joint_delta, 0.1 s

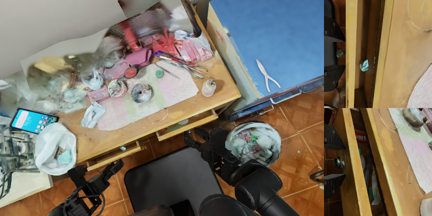R joints 69 -32 -10 -135 -53 15 -3, 205 -245 -59, 64 32 -70, 0 -91 -42, 49. L joints 107 113 31 -142 95 -29 46, 199 128 -58, 33 -32 -89, 1 -94 34, 46. Camera 178 -237 769, 22 9 -97, -36 -92 -16

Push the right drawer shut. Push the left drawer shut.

R484504505506502494501499 L483499509504520510492501
